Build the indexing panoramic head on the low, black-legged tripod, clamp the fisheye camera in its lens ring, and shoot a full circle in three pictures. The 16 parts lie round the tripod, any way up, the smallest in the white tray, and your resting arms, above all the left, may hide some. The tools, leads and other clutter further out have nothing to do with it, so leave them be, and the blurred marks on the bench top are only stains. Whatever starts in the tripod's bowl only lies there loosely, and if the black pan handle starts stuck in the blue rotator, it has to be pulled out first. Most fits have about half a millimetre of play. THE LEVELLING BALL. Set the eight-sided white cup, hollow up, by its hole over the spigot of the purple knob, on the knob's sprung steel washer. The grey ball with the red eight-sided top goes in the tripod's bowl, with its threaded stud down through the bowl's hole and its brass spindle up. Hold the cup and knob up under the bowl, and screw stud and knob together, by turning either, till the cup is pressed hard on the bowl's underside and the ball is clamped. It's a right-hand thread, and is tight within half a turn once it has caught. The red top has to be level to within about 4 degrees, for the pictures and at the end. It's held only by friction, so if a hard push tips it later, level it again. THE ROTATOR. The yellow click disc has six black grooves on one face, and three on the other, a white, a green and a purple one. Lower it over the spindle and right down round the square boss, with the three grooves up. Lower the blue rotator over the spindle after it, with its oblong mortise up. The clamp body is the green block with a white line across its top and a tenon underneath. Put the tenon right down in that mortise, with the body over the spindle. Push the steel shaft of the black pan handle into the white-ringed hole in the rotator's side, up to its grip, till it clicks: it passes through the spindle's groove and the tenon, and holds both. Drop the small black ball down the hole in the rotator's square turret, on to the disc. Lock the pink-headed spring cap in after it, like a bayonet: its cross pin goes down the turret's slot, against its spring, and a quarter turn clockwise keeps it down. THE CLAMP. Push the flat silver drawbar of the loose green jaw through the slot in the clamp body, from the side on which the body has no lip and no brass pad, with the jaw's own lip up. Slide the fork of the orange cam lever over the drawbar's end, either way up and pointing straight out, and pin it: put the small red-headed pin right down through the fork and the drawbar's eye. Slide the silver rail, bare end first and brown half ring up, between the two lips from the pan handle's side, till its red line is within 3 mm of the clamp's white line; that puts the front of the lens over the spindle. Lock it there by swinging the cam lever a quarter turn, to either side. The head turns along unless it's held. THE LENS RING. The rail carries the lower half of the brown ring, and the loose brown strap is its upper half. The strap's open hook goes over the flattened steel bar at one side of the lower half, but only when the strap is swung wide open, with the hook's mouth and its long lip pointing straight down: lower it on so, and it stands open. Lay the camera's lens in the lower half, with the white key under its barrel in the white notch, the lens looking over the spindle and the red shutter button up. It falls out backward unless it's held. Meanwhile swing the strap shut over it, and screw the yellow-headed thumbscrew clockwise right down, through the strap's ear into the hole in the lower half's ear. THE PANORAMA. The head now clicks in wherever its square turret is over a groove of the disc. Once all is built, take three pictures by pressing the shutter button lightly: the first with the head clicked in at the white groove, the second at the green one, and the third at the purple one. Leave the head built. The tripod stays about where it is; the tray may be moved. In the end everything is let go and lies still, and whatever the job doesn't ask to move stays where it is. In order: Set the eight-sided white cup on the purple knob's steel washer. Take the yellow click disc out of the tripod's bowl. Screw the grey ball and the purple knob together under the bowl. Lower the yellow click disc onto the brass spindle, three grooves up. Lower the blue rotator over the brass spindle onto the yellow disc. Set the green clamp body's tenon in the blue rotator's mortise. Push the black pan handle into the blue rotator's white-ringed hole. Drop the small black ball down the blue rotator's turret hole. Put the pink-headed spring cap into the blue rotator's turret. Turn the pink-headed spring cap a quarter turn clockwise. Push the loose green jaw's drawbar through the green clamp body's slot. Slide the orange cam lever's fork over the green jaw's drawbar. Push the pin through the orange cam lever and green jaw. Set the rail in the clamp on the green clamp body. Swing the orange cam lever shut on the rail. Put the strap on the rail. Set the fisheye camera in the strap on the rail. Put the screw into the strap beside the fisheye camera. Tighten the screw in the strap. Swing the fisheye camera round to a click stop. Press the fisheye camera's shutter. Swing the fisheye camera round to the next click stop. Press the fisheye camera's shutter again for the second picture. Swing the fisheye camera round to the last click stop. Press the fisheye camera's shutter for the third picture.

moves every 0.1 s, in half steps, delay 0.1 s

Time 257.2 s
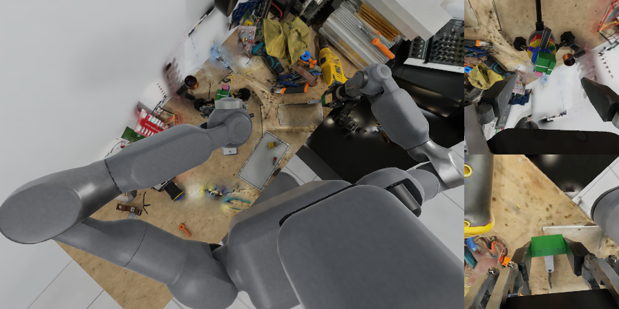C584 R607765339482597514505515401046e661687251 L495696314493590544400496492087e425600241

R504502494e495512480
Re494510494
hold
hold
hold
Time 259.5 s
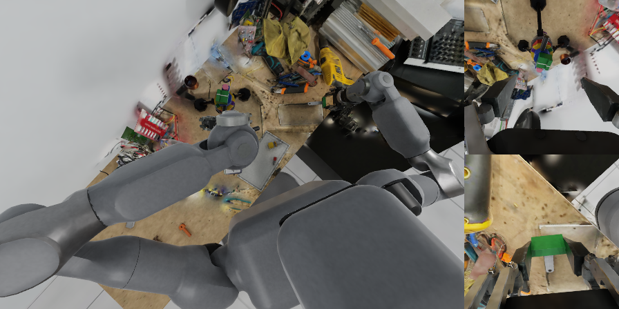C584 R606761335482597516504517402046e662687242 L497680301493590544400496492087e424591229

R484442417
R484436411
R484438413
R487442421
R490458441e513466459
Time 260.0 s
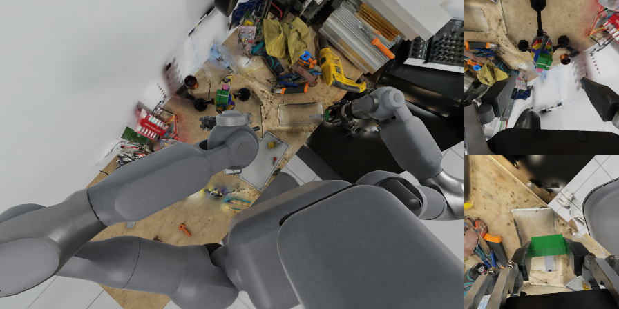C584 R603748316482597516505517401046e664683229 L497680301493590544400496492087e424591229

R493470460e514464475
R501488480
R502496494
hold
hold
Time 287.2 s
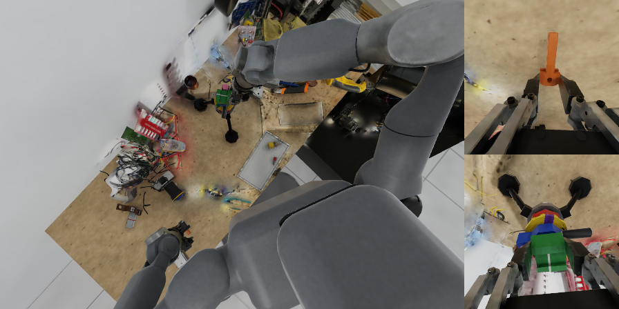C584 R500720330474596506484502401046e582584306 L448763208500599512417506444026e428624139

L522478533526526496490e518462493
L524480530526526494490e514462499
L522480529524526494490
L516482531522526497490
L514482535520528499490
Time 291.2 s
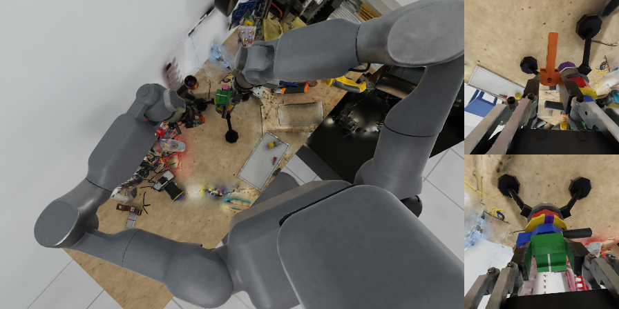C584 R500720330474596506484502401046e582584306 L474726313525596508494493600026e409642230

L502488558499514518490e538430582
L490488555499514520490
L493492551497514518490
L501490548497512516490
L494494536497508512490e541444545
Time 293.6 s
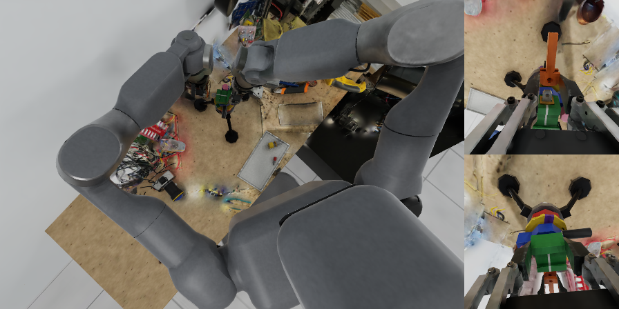C584 R500720330474596506484502401046e582584306 L479721334502600502516497599026e434612260

L512500497e512480501
L510498497e512482501
hold
hold
hold
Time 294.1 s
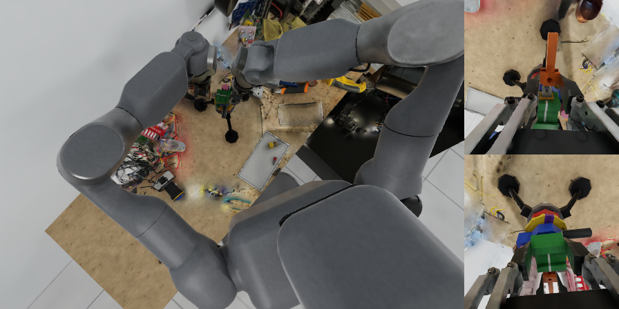C584 R500720330474596506484502401046e582584306 L481721334502600503516496599026e436610260

hold
hold
hold
hold
hold
hold
hold
L500500498502498500490
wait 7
L502500502
L504500500
L506500500
L510500499
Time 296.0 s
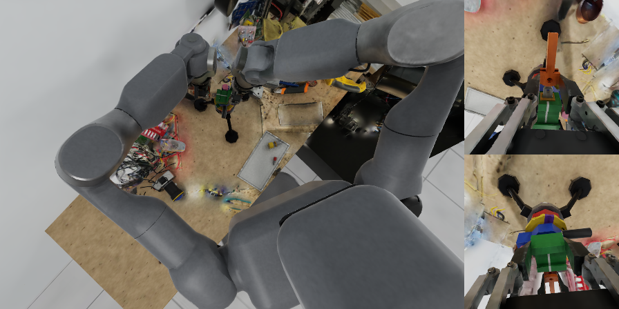C584 R500720330474596506484502401046e582584306 L481721334501600504515496599026e435610260

L512500499
L512500499
L512500499
L514500499
L514500497
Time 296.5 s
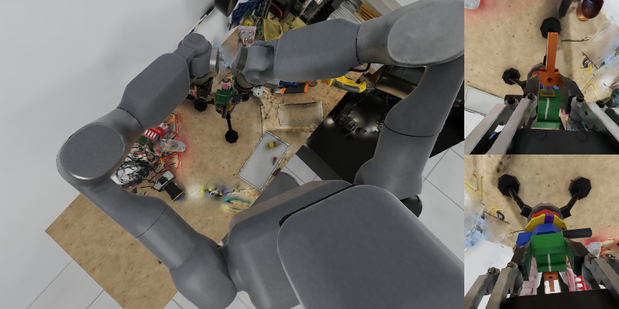C584 R500720330474596506484502401046e582584306 L482721334501600504515496599026e436610260

L516500497
L520498497
L518498499
L500500500500500500490
L500500500
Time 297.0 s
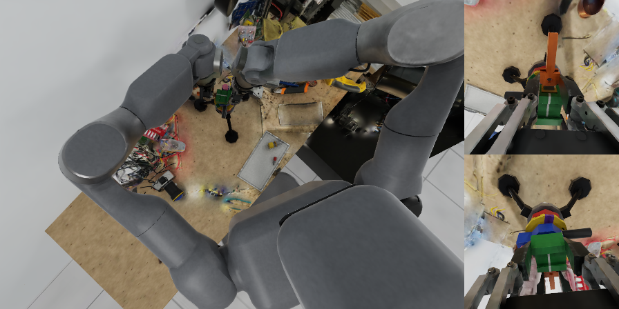C584 R500720330474596506484502401046e582584306 L484721333501600504515496599026e437609261

hold
hold
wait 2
L502500502500502498490
L502500502500504498490
L502500502
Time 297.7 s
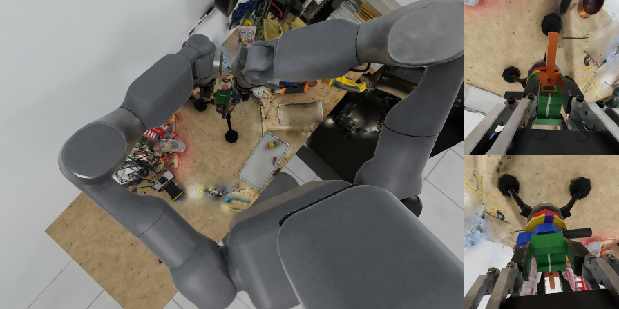C584 R500720330474596506484502401046e582584306 L484721333501600504515496599026e437609261

L502500502
L502500500
L504500500
L506500500
L508500499
L508500499
L508500499
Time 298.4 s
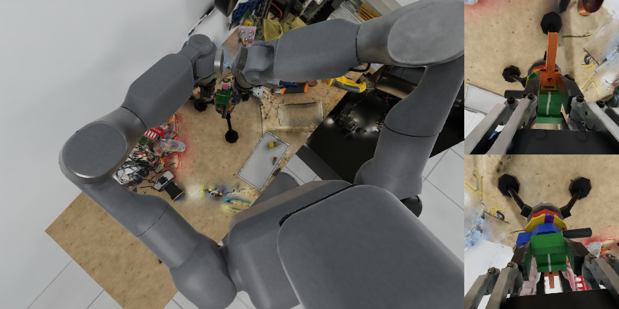C584 R500720330474596506484502401046e582584306 L485721333501600504516496599026e437609261

L508500499
L506500500
L504500500
L504500500
L504500500
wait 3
L500500500500500500514
L500500500500500500512
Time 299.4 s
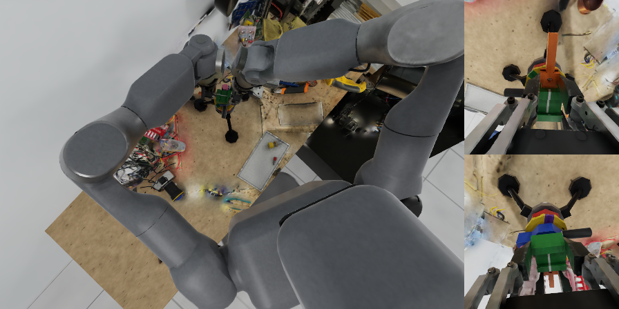C584 R500720330474596506484502401046e582584306 L486721333502600504516496599026e437610261

L500500500500500500511
hold
hold
hold
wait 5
R500500500500500500514
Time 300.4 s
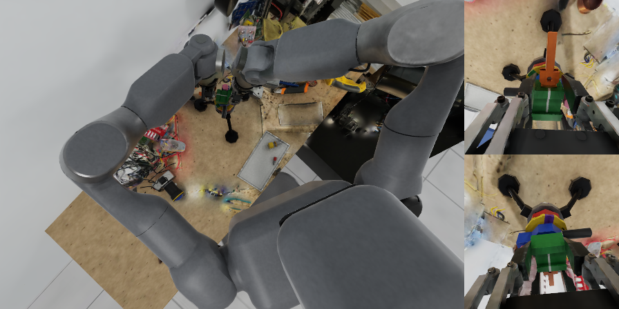C584 R500720330474596506484502401046e582584306 L486721333502600504516496599037e437610261

R500500500500500500511
R500500500500500500510
hold
hold
hold
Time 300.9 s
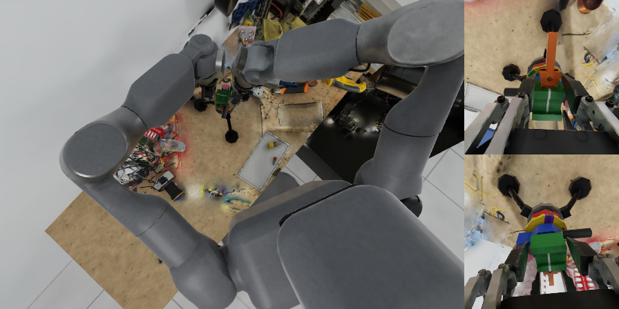C584 R500720330474596506484502401056e583583305 L486721333502600504516496599037e437609261

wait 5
R504492498 L500492500
R506484498 L500484500
R508464497498506500500 L500460500500496496500
R508448499494510500500 L502442500500492494500
R506436498490518501468 L502418506501486488540
R504434500486526501468 L506406506499480482540
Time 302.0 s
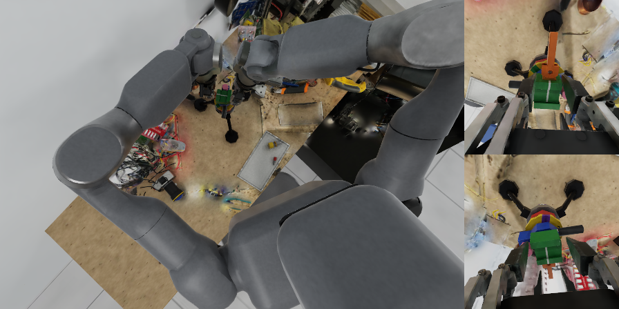C584 R503712328475597503477497403048e586579302 L487711332506600503511497599046e435606258

R512448493486528501476e506464464 L503406508499476482540
R521464487486528499492e499462460 L503416508501478484523
R523484490492518497500 L502446506501488490511
R531494482492520497500 L500464504499492492500e505474486
R542498467486528495500 L504470502499492492500e507472489
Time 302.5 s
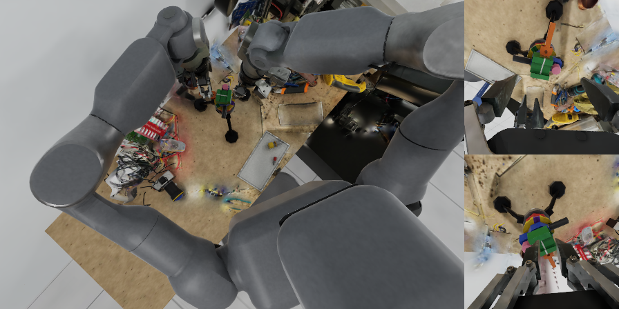C584 R506704325475597498458487410024e588573296 L487696332517598503496497600087e432602252

R551500460484532495500 L494478506502494498500
R552500462484532495500e510474467 L496490502
R551500460484532493500e508476467
R554500462483530491500
R551500460483530491500 Le510484499
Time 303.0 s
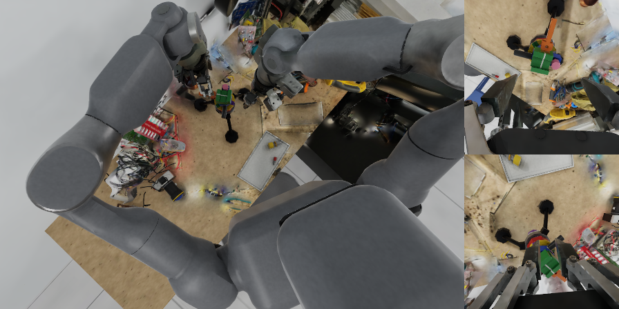C584 R517704315478597489434477429024e590568289 L488693333519598504493497600087e433599251

R552500462483530491500 Le512482499
R551500460483530489500 L498498504
R552500462483530487500e519492487
R552502462483530487500e528496492
R547500459481530491500
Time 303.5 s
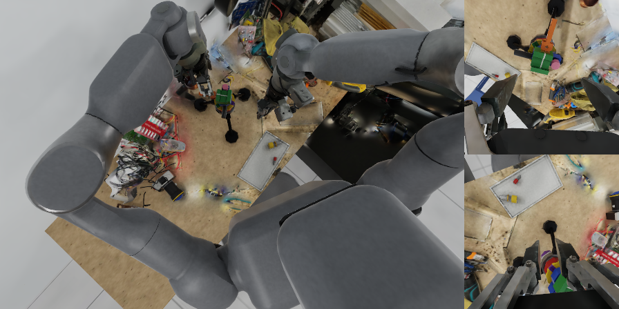C584 R528704305482596479415474454024e592564284 L487692333519598504493498600087e435597250

R549500459481530489500
R551500460481530487500e534502498
R552500462481528485500e559516514 Le508488499
R543498457479528489500 Le508488499
R539500457479526489500
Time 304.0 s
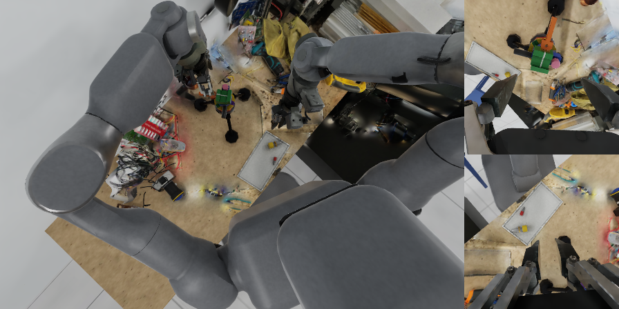C584 R540704294484593467404478483024e600565283 L488692333519598504493497600087e435596250

R547500459479526485500e536510506
R544504461479526487500e541516511
R540508461479526489500
R534532470481522489500
R529554478485518489500e530548556
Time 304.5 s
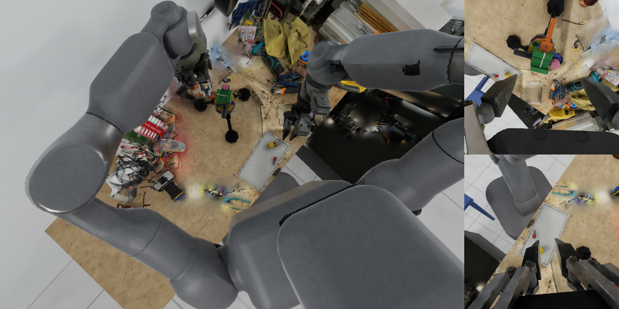C584 R551706284485587454401488510024e606569287 L488692333519598504493497600087e436595250

R517570485487514493500e541568573
R501572488490510499500
R498572494494506498500
R498572496494504498500e512572563
R498574496494506498500e516578561 Le506490500
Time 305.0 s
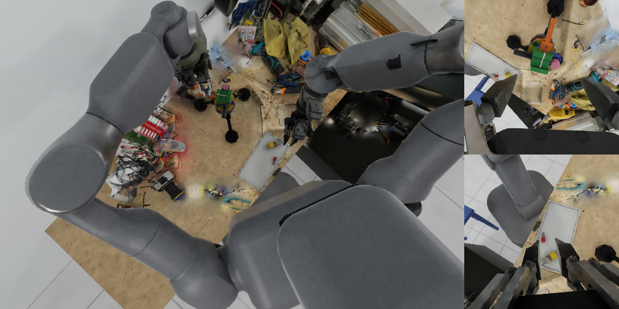C584 R553722283485585450402494518024e608581300 L488692333519598504493497600087e436595250

R496572494492506499500 Le508490499
R498574494492506499500
R500576498494506496500e493572547
R502576496494506496500e495574542
R498574496494506498500
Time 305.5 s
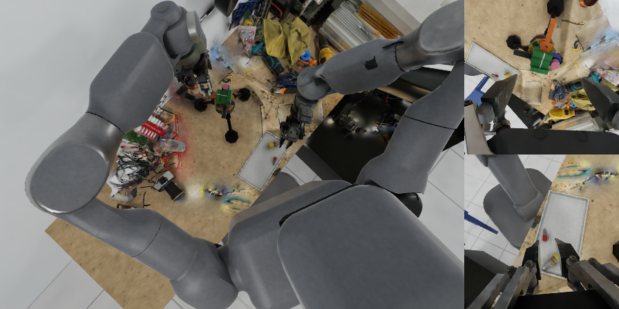C584 R553740282485583447403497523024e608597313 L487692333519598504493497600087e437594250

R500572496494506498500
R500564498496504496500
R500546498
R498536496498502498500e503540514
R498532496e509540511
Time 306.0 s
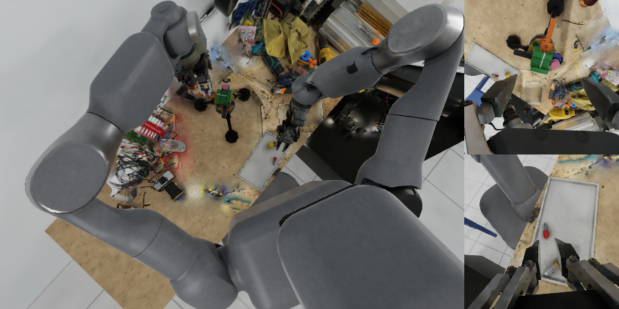C584 R553756282485582444403500526024e604611320 L488692333519598504493497600087e437594250

R498530494
R498524496498502500500
R498518498
R498516498
R498512498
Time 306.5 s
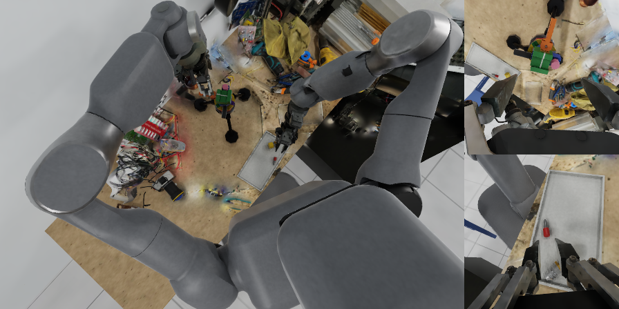C584 R553761281484581444404500527024e604617321 L488692333519598504493497600087e437594250

R498510496
R498512496e510518501
R498512494e510520503
R498508496
hold
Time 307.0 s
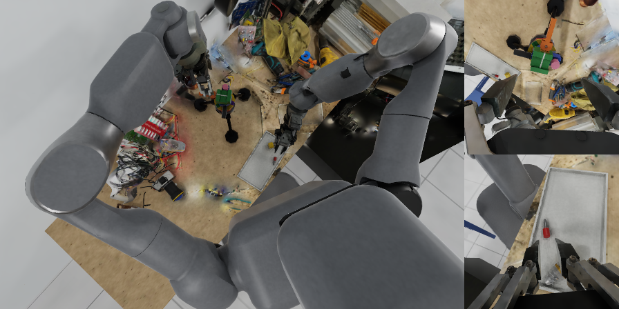C584 R552763280484581444404500527024e605620322 L488692333519598504493497600087e437594250

hold
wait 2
R498506496
R497512492
R497518488
R495518486
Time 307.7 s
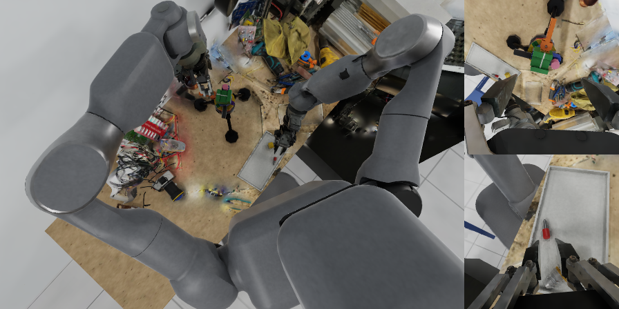C584 R552766279484581444404500528024e604622323 L488692333519598504493497600087e437594250

R495516488
R495512490
R497510492
R497510492
R497510492
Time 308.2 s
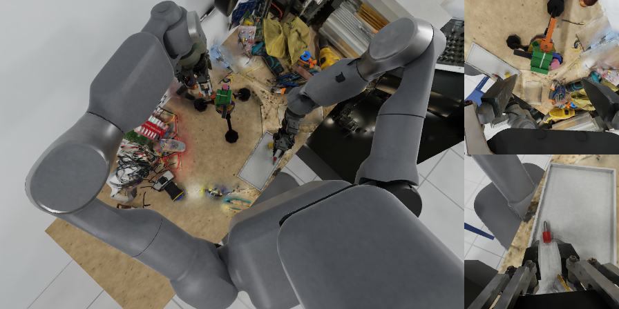C584 R551769277484581444404500528024e603625323 L488692333519598504493497600087e437594250

R497510492
R498508494
R498504496
hold
hold
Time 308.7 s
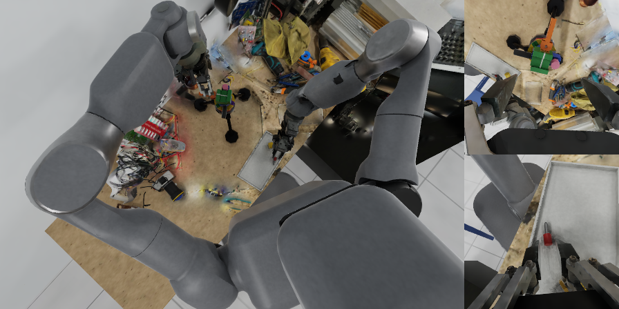C584 R551770276484581444404500528024e602627324 L488692333519598504493497600087e437594250

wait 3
R500502498
R498504498
R498506496
R498506496
R500506496
R500506496
hold
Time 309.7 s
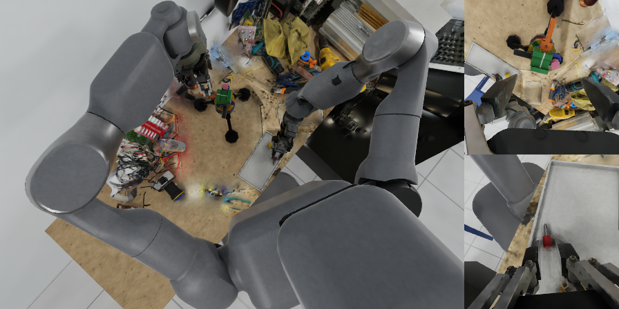C584 R551772275484581444404500527024e601628324 L488692333519598504493497600087e437594250

hold
hold
hold
R500500502500502500477
R500500500500502500477
R500500500500500500485
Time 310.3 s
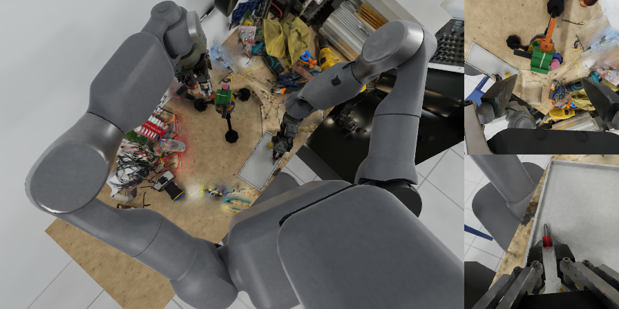C584 R550772275484581444404500528011e601628324 L488692333519598504493497600087e436594250

R500498500500500500490
R500498500500500500490
R500500500500500500490
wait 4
R500490500 L494500498500498498500
R500482500 L488500497502494494500
R498456504502498500490 L474500494503488488500
R495436508504496502490 L467502490503484484500
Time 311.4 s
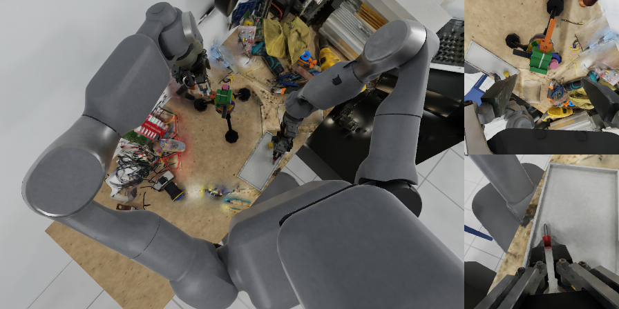C584 R550769274484581444404500527011e602626323 L486692333522597506490496599087e434595248

R487426513508494503490 L463504488503482484500
R485426515510492503490 L467504488503484484500
R485430515508492505490 L469504488503486486500
R483432517510492505490 L473504490501486486500
R481428517512492505490 L477504491501488488500
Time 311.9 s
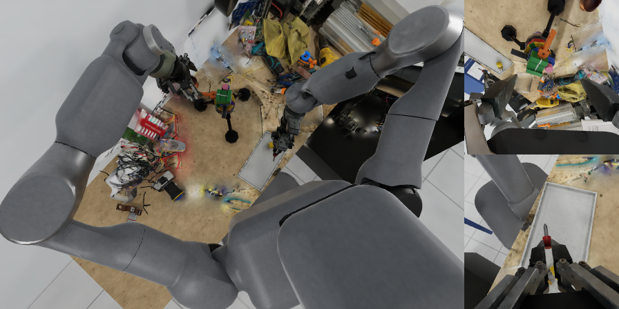C584 R547753278485584448402496521011e606611319 L477691331534593513476495597087e423599238

R479426517512490505490 L476504494503488488500
R479426519511490507490 L484504493501492492500
R479426519511490507490 L489504493500494494500
R479426517512490505490e509436461 L494502494500496494500
R477426518512488505490e507436459 L494502496
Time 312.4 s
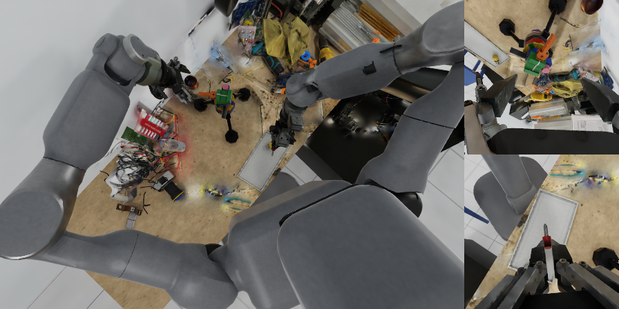C584 R542736282485588455401489513011e609597312 L473691330540590518468496595087e419603232

R479426519513488507490
R479428521514490507490
R475430522514488507490
R472432524516486507490
R474438524516486507490
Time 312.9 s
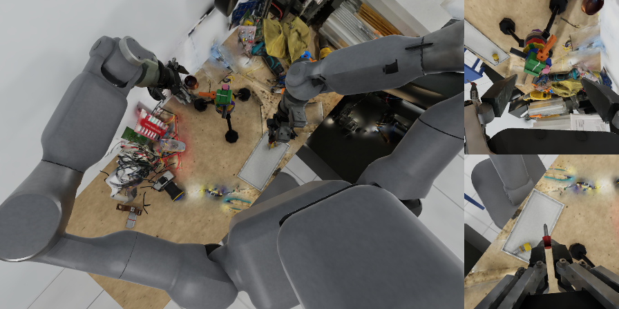C584 R537719287484592464401484501011e612585303 L472691330541590518467496594087e418603231

R472438524519484509490
R468438528519482509490
R470444526519484509490
R468446532521484509490
R464444532521482511490
